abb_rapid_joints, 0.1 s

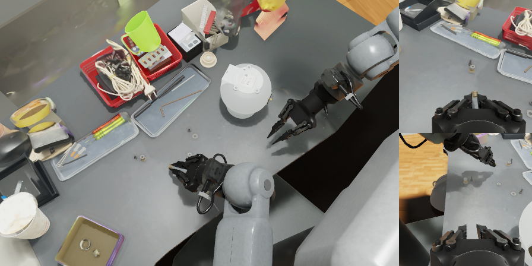R joints 44 12 -136 119 42 7 -10, 254 -152 77, 18 68 -71, 97 -26 0, 21. L joints 59 -69 22 -108 -58 12 -77, 404 74 41, 69 17 -70, 32 -94 9, 12. Camera 169 229 973, 25 -27 -93, -74 -67 0
T_ROB_R: MoveAbsJ [44.4,11.8,-136.2,119.3,41.5,7.3,-9.9], vmax, fine, tool0;
T_ROB_R: g_MoveTo 21.3;
T_ROB_L: MoveAbsJ [59.3,-69.3,22.2,-107.5,-57.6,12.0,-76.9], vmax, fine, tool0;
T_ROB_L: g_MoveTo 11.8;

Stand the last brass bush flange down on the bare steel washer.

T_ROB_R: g_MoveTo 21.2;
T_ROB_L: MoveAbsJ [60.9,-73.9,12.7,-109.6,-69.0,9.1,-77.2], vmax, fine, tool0;
T_ROB_L: g_MoveTo 0.0;
